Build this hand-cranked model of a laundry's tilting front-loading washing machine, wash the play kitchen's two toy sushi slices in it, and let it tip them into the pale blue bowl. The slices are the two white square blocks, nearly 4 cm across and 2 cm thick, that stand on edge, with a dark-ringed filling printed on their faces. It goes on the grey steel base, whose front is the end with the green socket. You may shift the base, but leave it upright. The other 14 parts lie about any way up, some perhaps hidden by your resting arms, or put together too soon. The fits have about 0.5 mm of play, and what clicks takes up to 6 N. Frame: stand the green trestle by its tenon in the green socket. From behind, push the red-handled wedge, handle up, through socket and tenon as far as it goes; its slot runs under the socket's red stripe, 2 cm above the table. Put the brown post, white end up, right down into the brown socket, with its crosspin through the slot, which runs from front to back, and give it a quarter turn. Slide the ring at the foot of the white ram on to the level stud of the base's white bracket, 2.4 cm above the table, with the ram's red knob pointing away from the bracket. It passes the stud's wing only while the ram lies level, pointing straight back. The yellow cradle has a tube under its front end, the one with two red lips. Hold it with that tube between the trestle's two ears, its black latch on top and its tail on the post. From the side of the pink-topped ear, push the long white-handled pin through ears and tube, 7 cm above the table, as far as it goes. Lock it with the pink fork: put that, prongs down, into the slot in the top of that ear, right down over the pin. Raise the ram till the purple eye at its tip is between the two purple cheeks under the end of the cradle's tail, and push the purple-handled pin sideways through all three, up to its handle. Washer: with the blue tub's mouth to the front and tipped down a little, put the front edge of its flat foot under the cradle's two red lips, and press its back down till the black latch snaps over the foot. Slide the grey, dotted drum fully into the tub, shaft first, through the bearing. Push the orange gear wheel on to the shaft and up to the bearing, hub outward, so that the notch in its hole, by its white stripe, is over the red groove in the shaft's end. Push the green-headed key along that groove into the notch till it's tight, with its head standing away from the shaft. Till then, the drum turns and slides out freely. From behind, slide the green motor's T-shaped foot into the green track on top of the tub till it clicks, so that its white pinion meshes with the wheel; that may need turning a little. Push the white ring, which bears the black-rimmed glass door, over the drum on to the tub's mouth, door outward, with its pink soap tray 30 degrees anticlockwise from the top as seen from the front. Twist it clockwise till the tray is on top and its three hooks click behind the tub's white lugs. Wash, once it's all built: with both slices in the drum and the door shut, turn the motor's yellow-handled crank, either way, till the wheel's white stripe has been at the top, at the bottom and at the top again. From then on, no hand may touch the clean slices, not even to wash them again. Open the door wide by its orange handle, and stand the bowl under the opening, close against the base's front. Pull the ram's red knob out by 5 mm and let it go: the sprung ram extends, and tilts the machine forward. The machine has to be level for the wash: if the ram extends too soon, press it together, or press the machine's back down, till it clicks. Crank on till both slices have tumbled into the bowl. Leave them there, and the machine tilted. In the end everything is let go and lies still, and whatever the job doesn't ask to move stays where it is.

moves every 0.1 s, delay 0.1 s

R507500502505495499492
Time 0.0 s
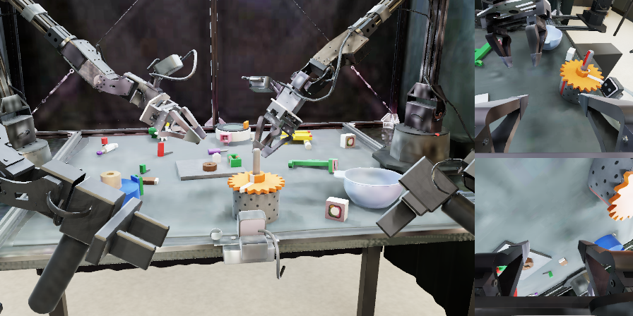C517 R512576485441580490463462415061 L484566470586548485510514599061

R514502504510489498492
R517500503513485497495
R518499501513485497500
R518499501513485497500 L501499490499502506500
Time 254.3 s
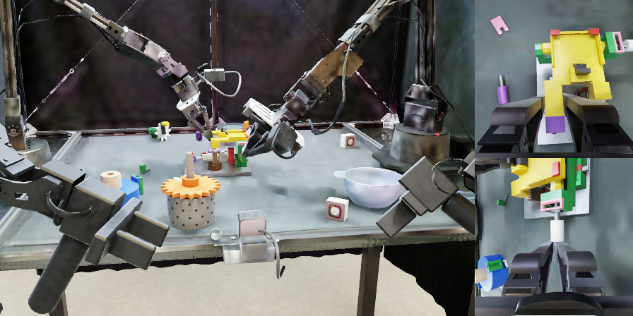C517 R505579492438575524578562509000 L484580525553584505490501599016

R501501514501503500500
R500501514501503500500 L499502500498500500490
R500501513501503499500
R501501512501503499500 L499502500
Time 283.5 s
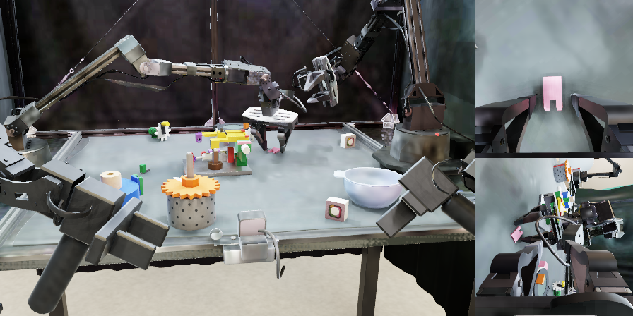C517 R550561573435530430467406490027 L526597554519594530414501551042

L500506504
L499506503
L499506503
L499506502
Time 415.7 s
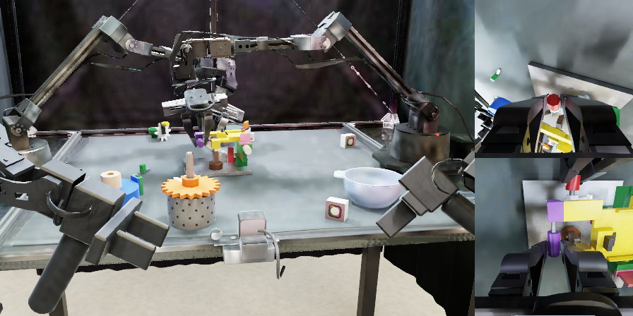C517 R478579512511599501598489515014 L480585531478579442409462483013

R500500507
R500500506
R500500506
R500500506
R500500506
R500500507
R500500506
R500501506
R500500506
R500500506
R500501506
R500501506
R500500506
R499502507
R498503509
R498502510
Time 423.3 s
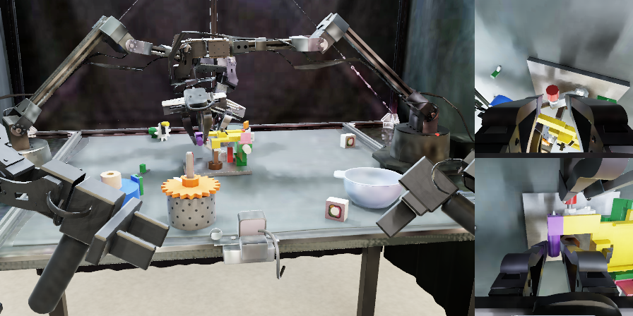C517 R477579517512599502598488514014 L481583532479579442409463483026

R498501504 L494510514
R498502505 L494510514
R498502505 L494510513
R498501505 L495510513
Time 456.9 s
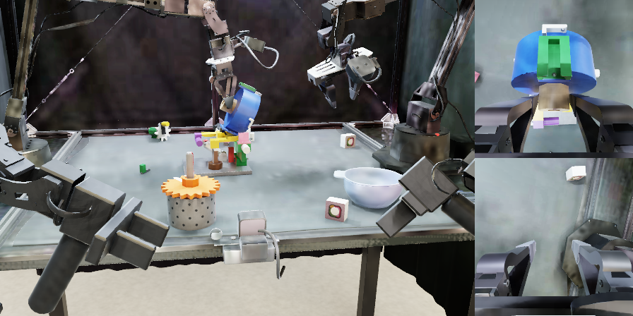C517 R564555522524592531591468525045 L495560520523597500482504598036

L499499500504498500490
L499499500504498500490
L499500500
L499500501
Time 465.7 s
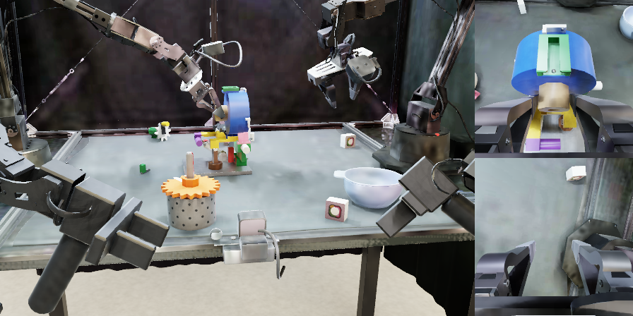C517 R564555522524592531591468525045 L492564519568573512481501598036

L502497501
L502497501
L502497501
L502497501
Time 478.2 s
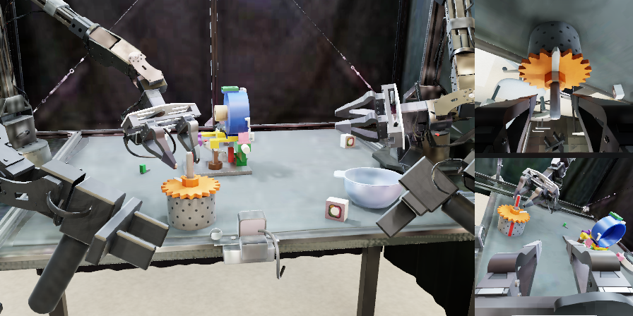C517 R547552457405520525516462591031 L479571444545575452428499431040

L505503496
L505503496
L505503496
L504503496
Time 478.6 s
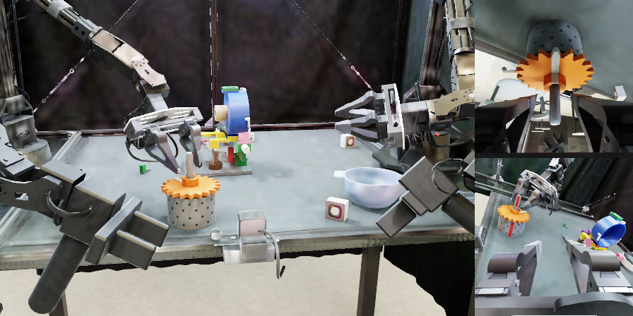C517 R547552457405520525516462591031 L480573443545575452428499431040

L504502497
L503499499
L502498499
L501497499
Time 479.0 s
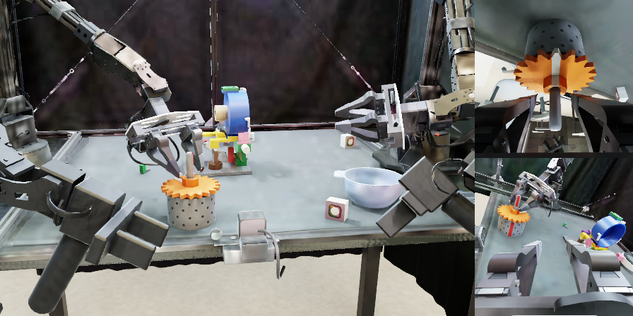C517 R547552457405520525516462591031 L480574442545575452428499431040

L501498500
L501498500
L501497500
L501497500
L501497500
L501497500
L501498500
L501498500
L501498500
L501498500
L501498500
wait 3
L500499500499500500460
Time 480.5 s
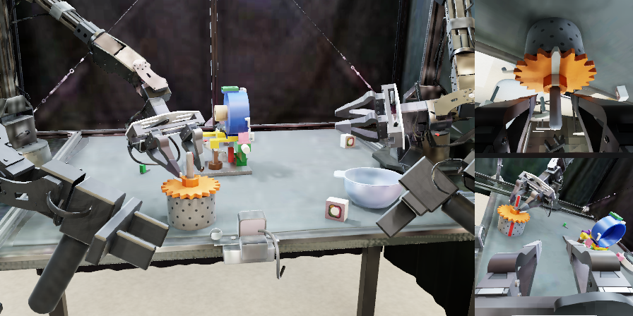C517 R547552457405520525516462591031 L481574441546575452428500431040

L501499501499500500460
L500499500500500500475
L500500501500500500489
L500500501500500500489
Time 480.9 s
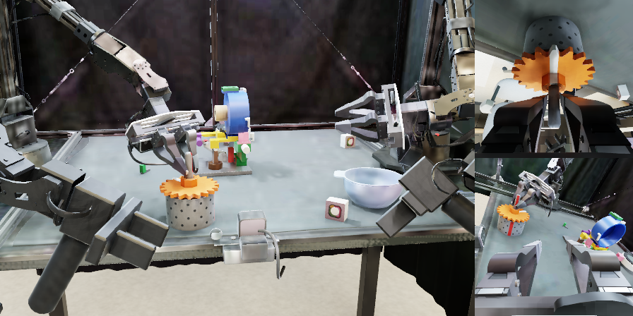C517 R547552457405520525516462591031 L481573441546575451427500432012

L500500501500500500489
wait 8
L501485501
L501470500499500499490
L502465504502505494490
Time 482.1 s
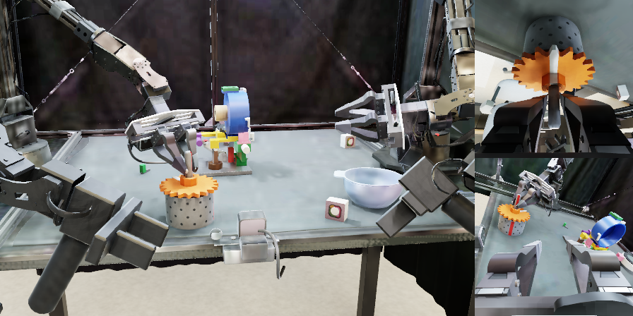C517 R547552457405520525516462591031 L480572441545575451427500432012

L504468508505509491490
L505477511506511489490
L505483512506512488490
L506487512506512488490
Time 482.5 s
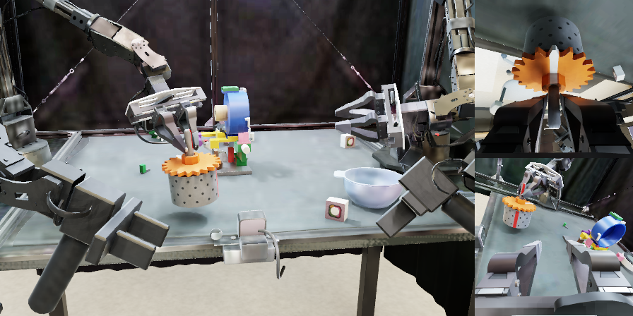C517 R547552457405520525516462591031 L481563444546574451420511441012

L506487511506512489490
L506486510506512489490
L505486511506512488490
L505486511506511488490
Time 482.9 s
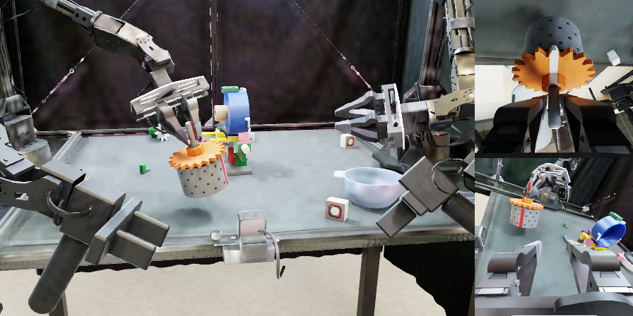C517 R547552457405520525516462591031 L482560448547572449414526457013

L506487511506511488490
L506487510507511488490
L506486511507512487490
L506485510507512487490
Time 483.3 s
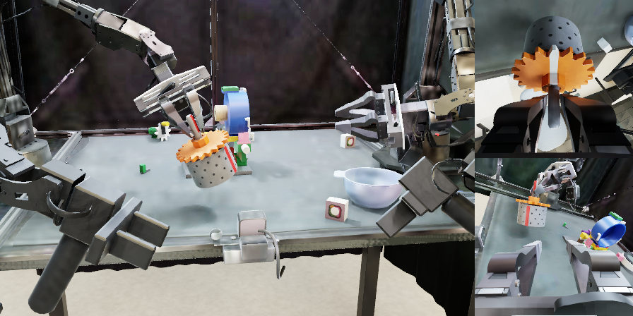C517 R547552457405520525516462591031 L483558452549570448413541473013

L506485511506511487490
L505485510506511487490
L506486510507511487490
L506485510507511487490
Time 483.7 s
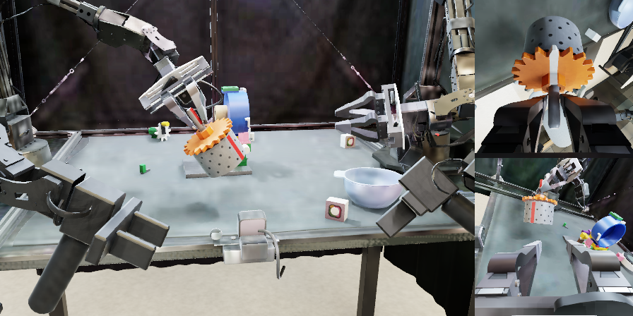C517 R547552457405520525516462591031 L484555456551568447417555491013

L506485510507512487490
R490500497 L505485511507511487490
R481500494 L506486511507511487490
R473500493 L508488509507511488490
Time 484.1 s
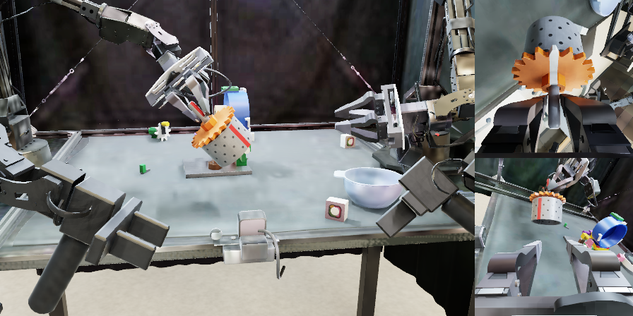C517 R546553456405520524515462591031 L485552460552566446426566508013

R470498491 L510490507508511488490
R472498491 L514491503508511488490
R474497492 L517491501508511488490
R477497493 L519490499507511487490
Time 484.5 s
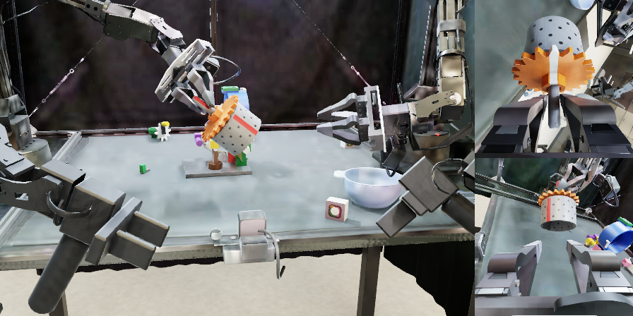C517 R538553454405520524516462591031 L488549462554564445438574525013

R480497494 L519490498507510488490
R486497495 L514492498505507491490
R488497496 L513492498504506492490
R489497496 L512493497504506493490
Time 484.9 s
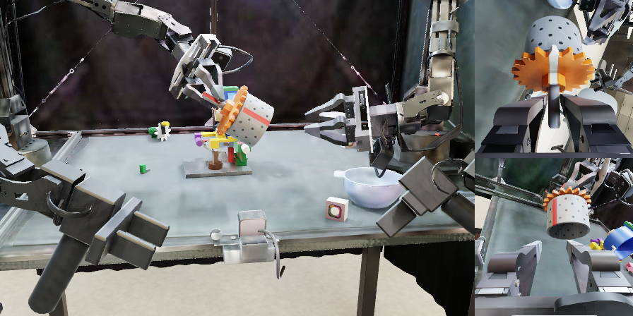C517 R532553452405520524515462591031 L492546462555562444451578538013

R489497497 L512493497504505493490
R490497497 L510494497504505493490
R490497497 L510494497504505493490
R491497497 L508494496503504495490
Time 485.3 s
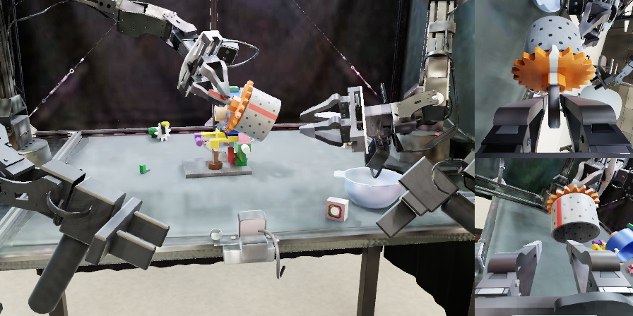C517 R530553452405520524515462591031 L496545462556560444459580545013

R492497498 L508494496502504495490
R492496498 L507494496502504495490
R494497499 L505494496501503496490
R495497499 L503494496501502498490
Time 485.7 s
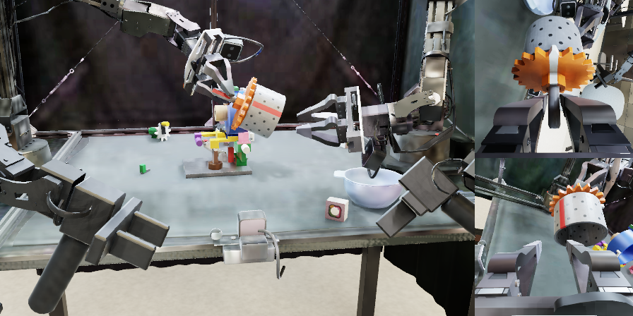C517 R529553451405520524515462591031 L497544462557560443464580548013

R496497499 L503495497
R496497499 L502496497
R496497499 L502497497
R496496499 L502497497
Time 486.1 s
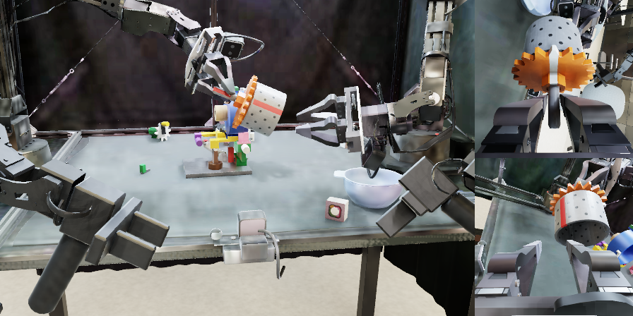C517 R528553451405520524515462591031 L498544462557560443465580549013

R496497499 L502497497
R497497499 L502497497
R498499499 L502497497
L502497497
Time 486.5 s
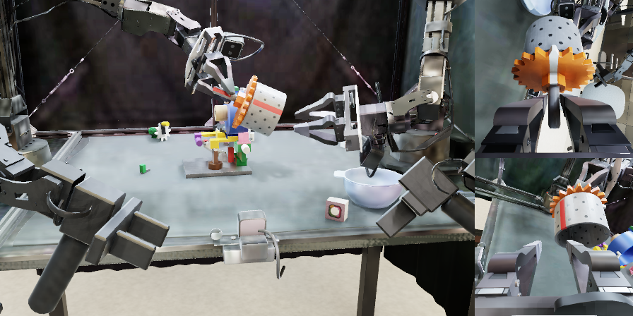C517 R528552451405520525516462591031 L498543462557560443465580549013

L502497497
L502498497
L501499497
hold
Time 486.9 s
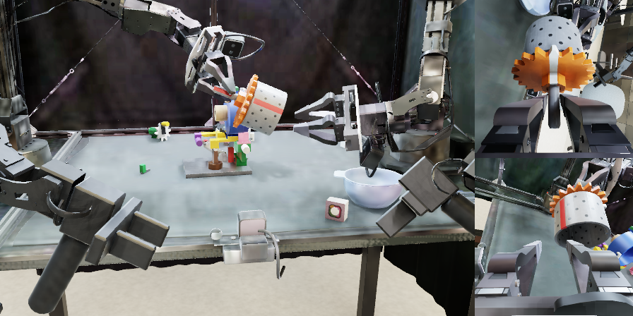C517 R527552451405520525516462591031 L498543461557559443466580549013

hold
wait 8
R495502502500499501500
R489503504
R485505507499498501500
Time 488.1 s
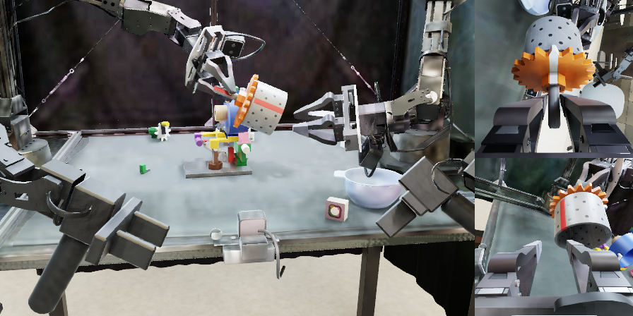C517 R526552451405519523515462591031 L498543461557559443466580549013

R485504507
R485504506498499500500
R486503504
R490503503
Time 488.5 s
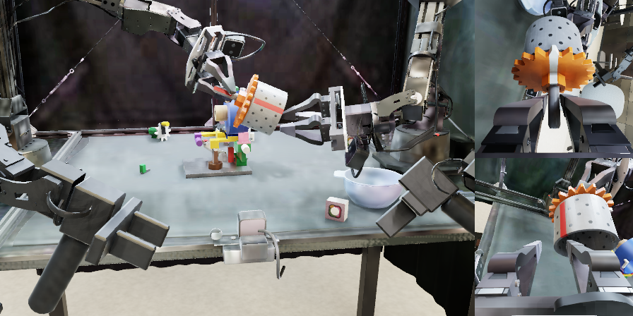C517 R520553453404520522514464592031 L498543461557559443466580549013

R492502501
R492501501
R492501502
R492501502
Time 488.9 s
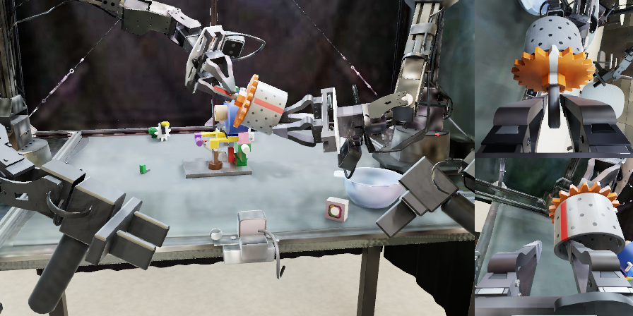C517 R518554453404520522514464592031 L498543461557559443466580549013

R492501502
R494501501
R495501501
R496500501
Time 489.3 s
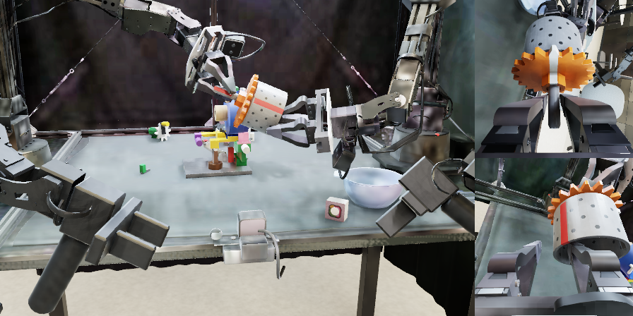C517 R515554454404520522514464592031 L498543461557559443466580549013

R497501501
R498500501
hold
hold
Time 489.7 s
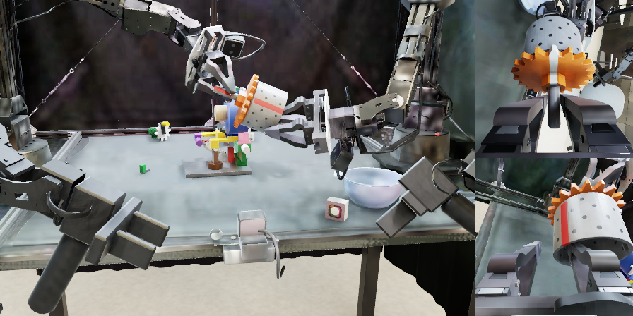C517 R515555454404520522514464592031 L498543461557559443466580549013

hold
hold
R500500501500500501469
R500500501500500501469
R500500500500500500483
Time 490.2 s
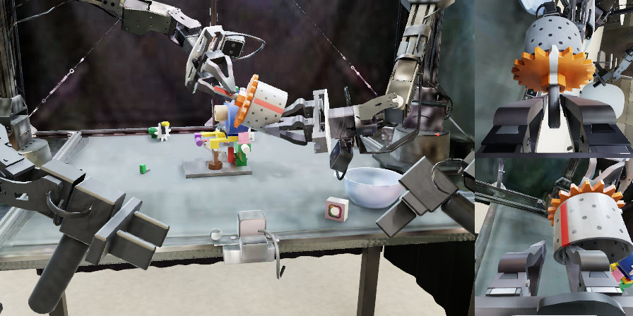C517 R515554454404519522514465592010 L498543461557559443466580549012

hold
hold
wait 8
L500500501500500500537
L500501501500500500537
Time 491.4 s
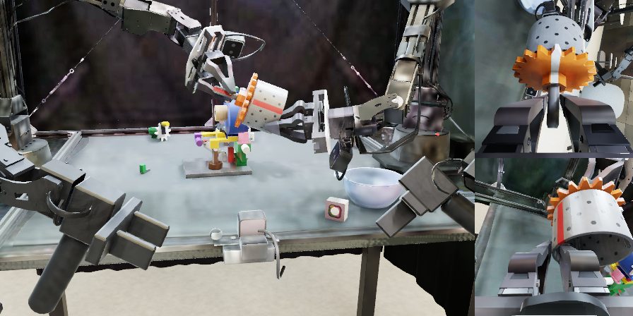C517 R515555454404519522514465593004 L498543461557559443466580549016

L500500501500500500528
L500499500500500499509
hold
hold
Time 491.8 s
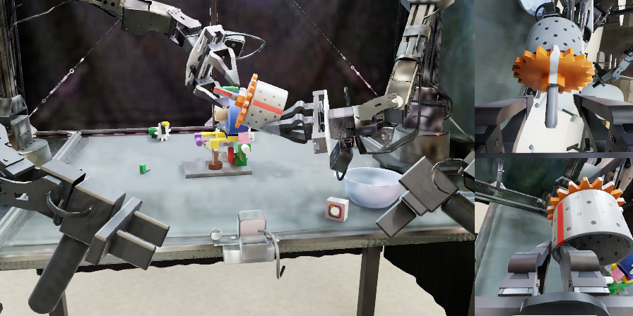C517 R515555454404520522514465593004 L498543461557559443466580549048

hold
hold
hold
hold
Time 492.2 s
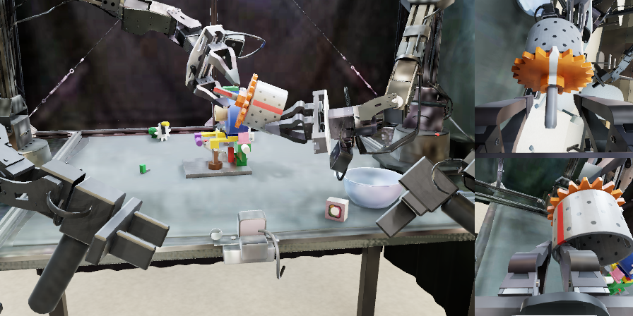C517 R515555454404520522514465593004 L498542461557559443467581549048

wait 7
L502500500499504501500
L505501500498507503500
L508502502498509504500
L511501504498509504500
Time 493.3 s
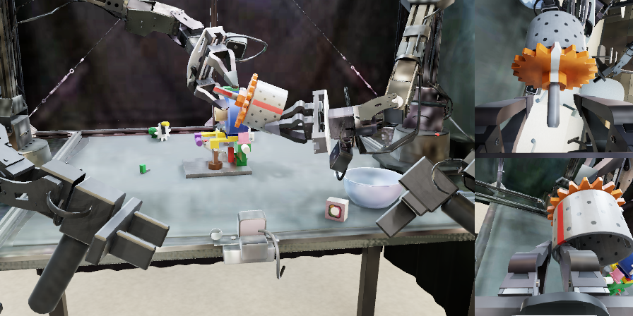C517 R515555454404520522514465593004 L498543460552559439467580550048

L510500505498509503500
L509500504498508503500
L509501504498507502500
L508500504498506502500
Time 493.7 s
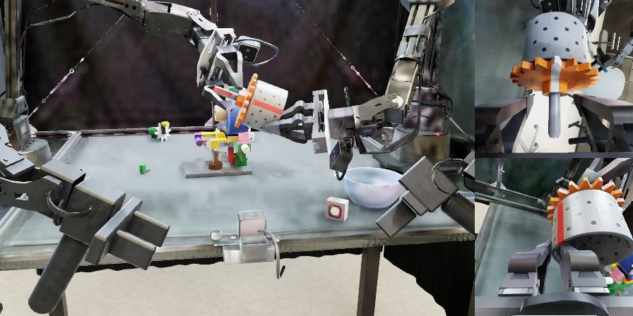C517 R515555454404520522514465593004 L500544461542560432469580551048

L507499503499504501500
L505498503
L504498503
L504498503
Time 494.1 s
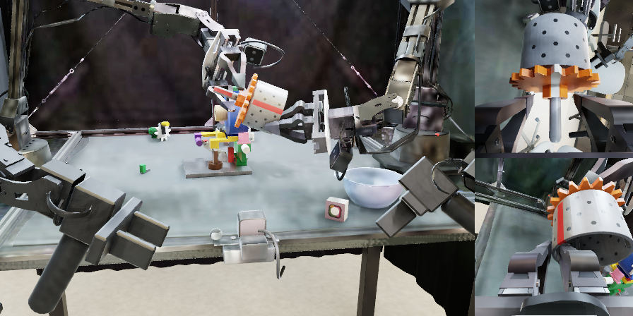C517 R515555454404520522514465593004 L500544461538560429470580551048

L504499503
L505499503
L503498502
L502499502
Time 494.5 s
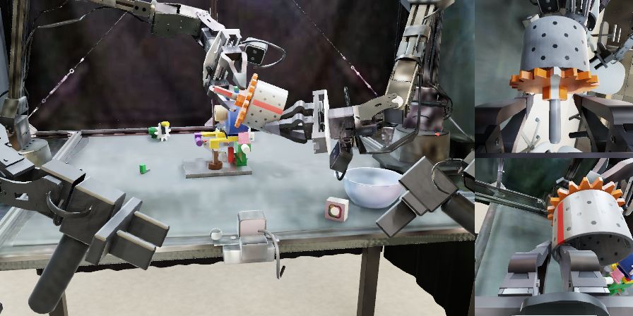C517 R515555454404520522514465593004 L501544461538559429470580551048

L502500501
hold
hold
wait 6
L500499500500500500460
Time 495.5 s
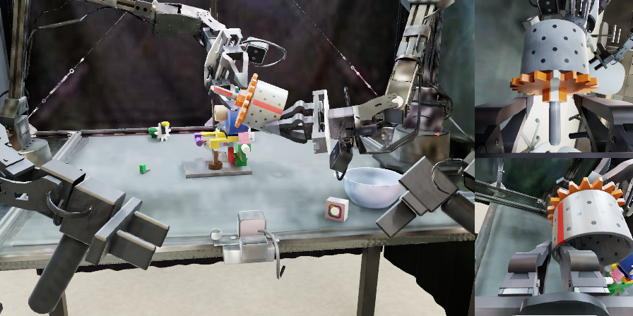C517 R515555454404520522514465593003 L502544462538559429470580551048

L500499500500500500460
L499500500500500500466
L499500499500500500472
L500500500500500500472
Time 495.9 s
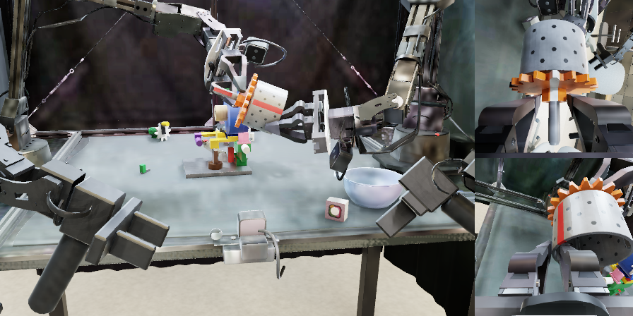C517 R515555454404519522514465592003 L502544462538559429471580552030

L499500499500500500472
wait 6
L495498500
L490495500
L486494500
L486494500
L487495500
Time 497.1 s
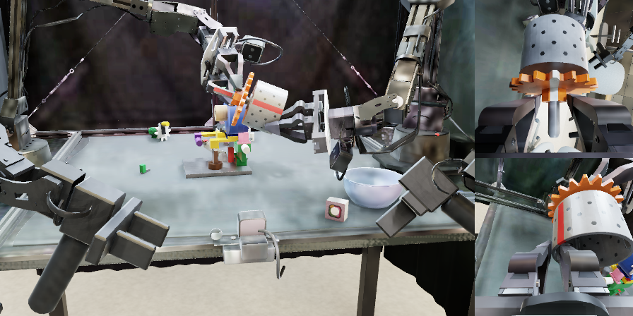C517 R515555454404519522514465592003 L499543462539559430470580551030

L487494500
L486495500
L486495500
L486495500
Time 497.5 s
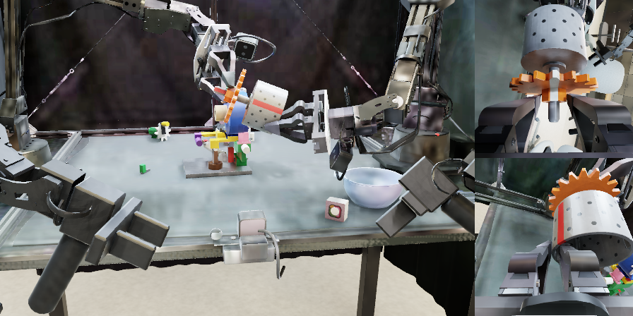C517 R515555454404519522514465592003 L496542462539559430470580551030

L486495499
L486495499
L487496499
L487496499
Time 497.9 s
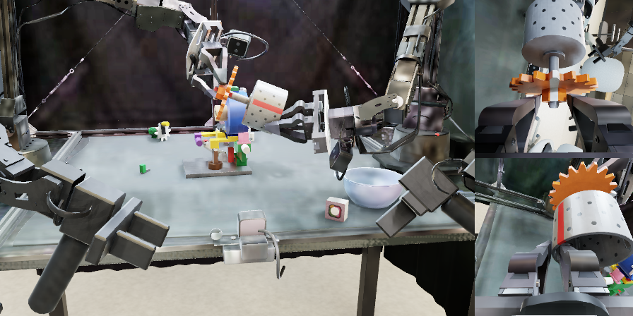C517 R515555454404519522514464592003 L492540462539559430470580552030

L486496499
L486496499
L486496499
L487496500
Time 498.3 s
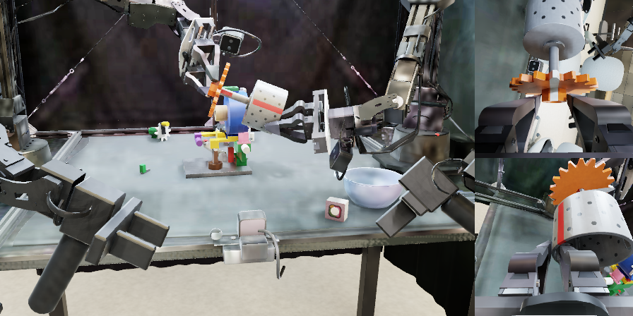C517 R515555454404519522514464592003 L488539462539559430471580552030

L488496499
L490497499
L490498499
L490499500
